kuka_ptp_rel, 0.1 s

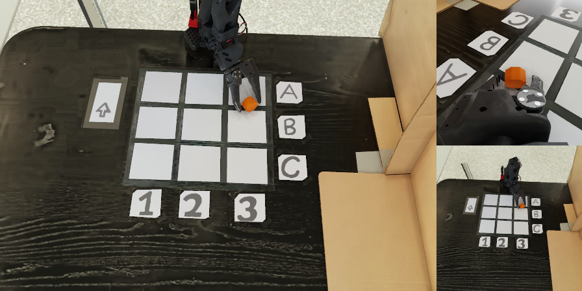R joints -39 19 81 -65 -87, 161 125 17, 64 53 -56, 64 -77 0, 45. Camera 767 82 803, -52 -2 -85, -10 99 3

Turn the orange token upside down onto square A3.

PTP_REL {A1 -0.04, A2 0.00, A3 -0.39, A4 0.36, A5 0.27}
GRIP(45.7)
